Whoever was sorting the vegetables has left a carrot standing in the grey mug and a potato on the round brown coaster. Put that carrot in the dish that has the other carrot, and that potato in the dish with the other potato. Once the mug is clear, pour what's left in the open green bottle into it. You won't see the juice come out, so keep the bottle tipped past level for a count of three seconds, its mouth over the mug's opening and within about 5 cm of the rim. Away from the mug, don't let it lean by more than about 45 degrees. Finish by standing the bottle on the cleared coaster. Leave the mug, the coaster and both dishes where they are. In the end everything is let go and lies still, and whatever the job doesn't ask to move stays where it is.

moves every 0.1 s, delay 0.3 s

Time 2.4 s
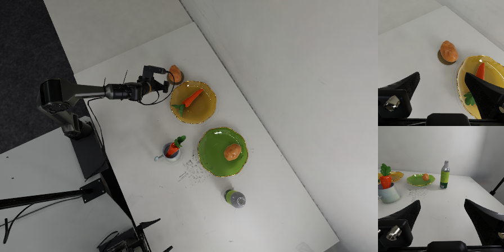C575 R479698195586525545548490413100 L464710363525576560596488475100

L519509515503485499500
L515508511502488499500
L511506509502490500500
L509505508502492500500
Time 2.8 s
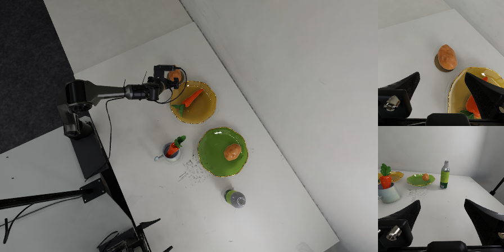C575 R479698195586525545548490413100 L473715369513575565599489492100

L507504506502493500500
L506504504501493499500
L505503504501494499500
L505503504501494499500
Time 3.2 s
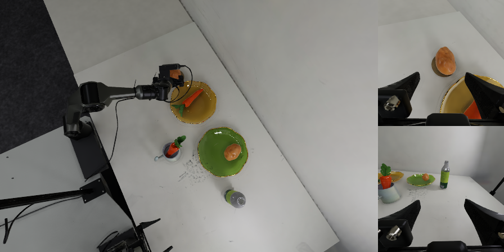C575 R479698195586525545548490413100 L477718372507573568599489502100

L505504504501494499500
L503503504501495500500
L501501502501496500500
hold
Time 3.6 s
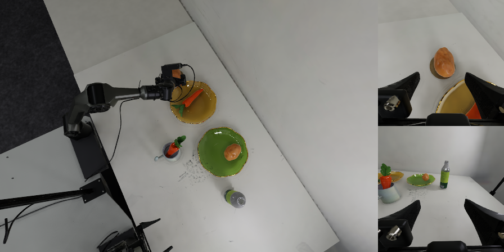C575 R479698195586525545548490413100 L479720374504573569599488507100

hold
hold
hold
hold
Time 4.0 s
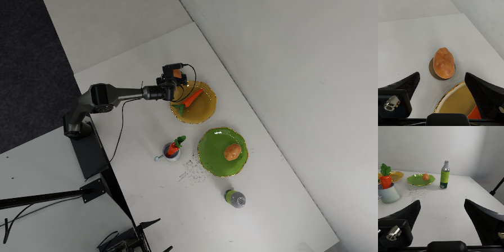C575 R479698195586525545548490413100 L479721375502572569599489509100

hold
hold
hold
hold
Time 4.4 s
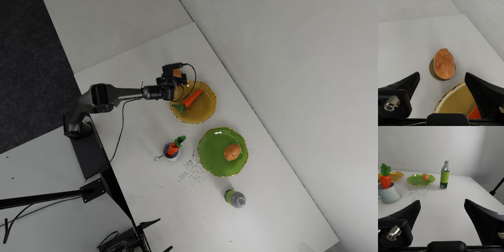C575 R479698195586525545548490413100 L479721375501572569599488511100

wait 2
L502505506
L503509513
L504515521501500499500
L505520528
L504521531
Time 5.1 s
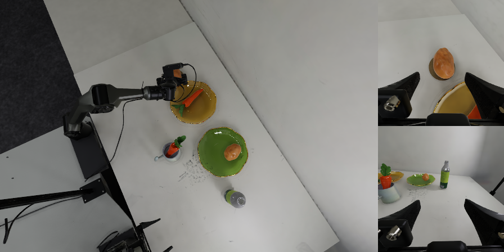C575 R479698195586525545548490413100 L480721375501572569599488511100

L503521530
L502517524
L502514521
L502508514501501499460
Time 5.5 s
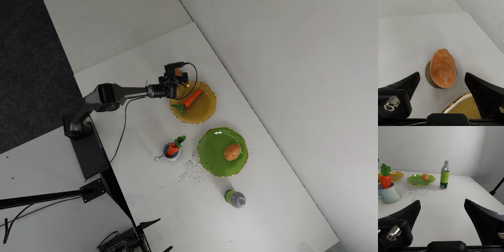C575 R479698195586525545548490413100 L481728382500572570599488512100

L502503509501502499460
L501499506501502499460
L501499505500501499460
L500499504500501500460
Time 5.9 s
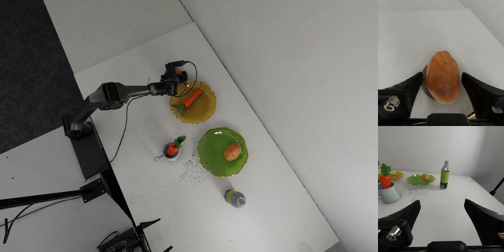C575 R479698195586525545548490413100 L481733387500572570598487512076

L499499504500501500460
L499499504500501500460
L499491503
L499482501
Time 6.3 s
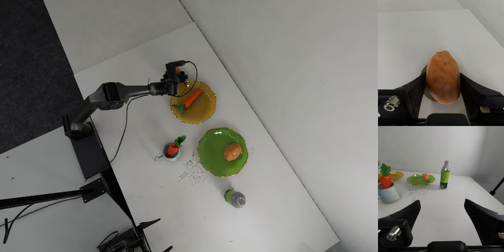C575 R479698195586525545548490413100 L481733387501571570598487512063

L499472500
L500463499
L499471499
L498482499
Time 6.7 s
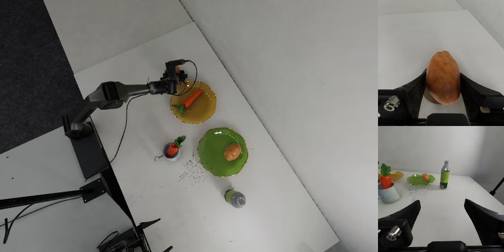C575 R479698195586525545548490413100 L481732388502571570599488510063

L498492499
L498496498
L498496498
L498496499
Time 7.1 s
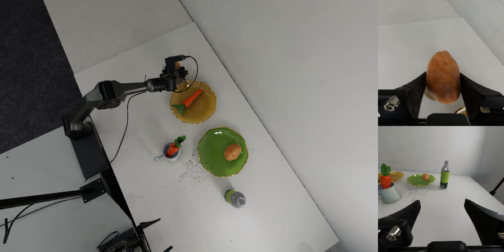C575 R479698195586525545548490413100 L482724388503571570599487509063

L499496499
L500496499
L500497500
hold
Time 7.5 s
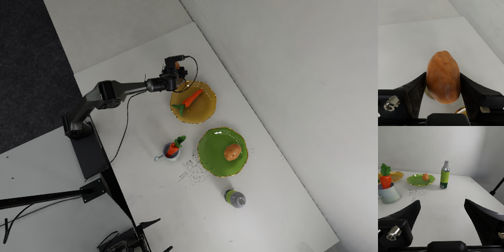C575 R479698195586525545548490413100 L481724388502571570599488510063

hold
hold
hold
L505496493499504500490
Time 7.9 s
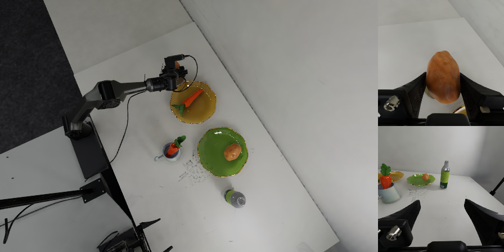C575 R479698195586525545548490413100 L481723388502571570599487511063

L511493486498509500490
L518488476498516501490
L524487468497521501490
L522492470498518501490
L524494467498519501490
L525495465498521501490
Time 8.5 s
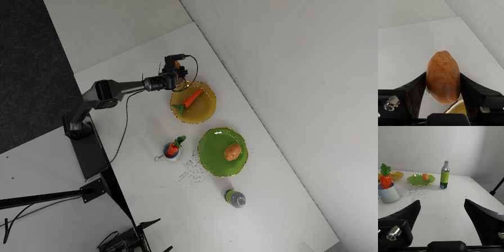C575 R479698195586525545548490413100 L483719385507573568599488503063

L521497471498517500490
L523496468498519500490
L524496465498521500490
L521498470498518500490
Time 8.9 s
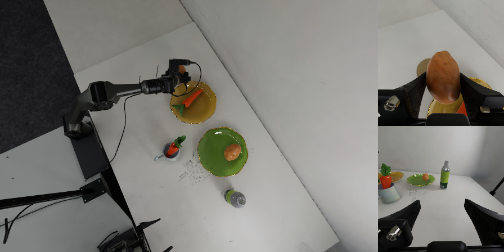C575 R479698195586525545548490413100 L490716376519575564598489483063

L523498466499519500490
L524499462499521499490
L520500467499518499490
L522500464499519499490
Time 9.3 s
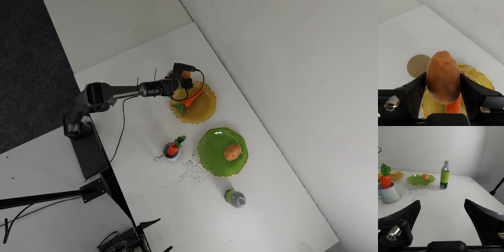C575 R479698195586525545548490413100 L496714367531576557593489465063

L524500462499520499490
L521500467499518499490
L522500463499519499490
L523500460499520498490
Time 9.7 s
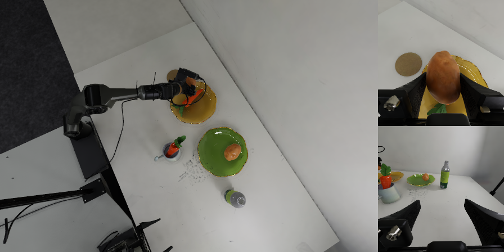C575 R479698195586525545548490413100 L501713358541577549585488449063

L521499465500518498490
L522498463500519497490
L524498460500520496490
L521498465500518496490
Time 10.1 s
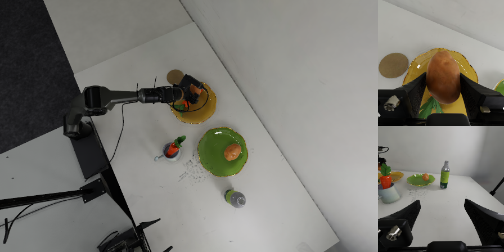C575 R479698195586525545548490413100 L507713348549578539573487433063

L523499461500519496490
L524500458500520496490
L521502464500517496490
L521504461500518496490
